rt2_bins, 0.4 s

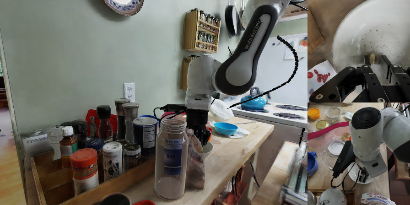R 328 322 26, -9 11 -99, -25 -96 -9, 23. Camera 64 763 315, 73 -65 -20, -67 -75 2

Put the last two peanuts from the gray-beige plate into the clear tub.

0 128 128 128 129 127 129 186
